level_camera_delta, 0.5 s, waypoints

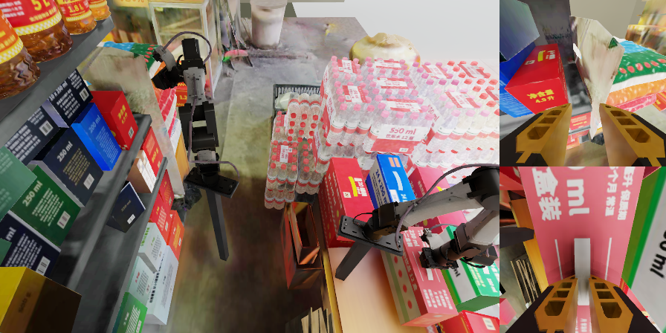R 668 987 373, 0 100 10, 100 1 -6, 10. L -342 513 882, -92 29 27, 29 2 96, 35. Camera 1250, 0 75 66, 100 0 0

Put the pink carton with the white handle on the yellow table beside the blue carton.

R496524514511499502490 L458491456502479505501
